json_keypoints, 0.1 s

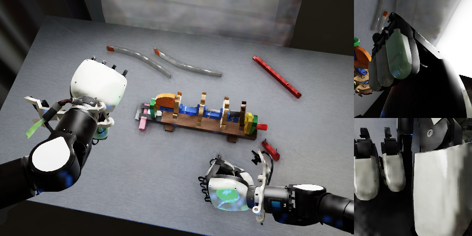R 340 -82 10, 34 7 -94, 22 -98 1, 15, tips 39 93 67, 42 56 74, 24 77 -1, 40 74 -13, 55 71 -26. L 402 215 189, 17 -4 -98, 98 -11 17, 89, tips 14 -131 84, 17 -18 93, 15 -74 14, 32 -73 3, 49 -72 -7. Camera 152 16 750, 40 6 -92, 14 -99 0
{"right": {"points": [299.3, -90.0, 122.4, 336.1, -64.8, 9.6, 343.7, -98.7, 9.9], "thumb": [38.9, 93.3, 66.7], "index": [42.2, 56.0, 74.0], "middle": [23.9, 77.0, -0.6], "ring": [39.7, 74.1, -13.3], "little": [54.9, 71.3, -26.0]}, "left": {"points": [381.6, 220.0, 306.9, 455.4, 209.4, 198.3, 348.9, 221.2, 179.2], "thumb": [13.6, -131.0, 83.8], "index": [17.3, -18.1, 93.4], "middle": [15.5, -73.6, 13.5], "ring": [32.0, -73.4, 2.7], "little": [49.1, -72.4, -6.8]}}

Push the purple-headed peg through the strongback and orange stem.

{"right": {"points": [299.2, -88.0, 127.2, 337.0, -70.0, 14.3, 341.4, -89.5, 14.4], "ring": [39.6, 74.1, -13.4]}, "left": {"points": [381.5, 220.2, 306.9, 457.9, 209.0, 198.7, 346.3, 221.4, 178.8], "thumb": [13.8, -130.4, 84.0], "index": [17.5, -18.9, 93.4], "ring": [32.0, -73.4, 2.8]}}
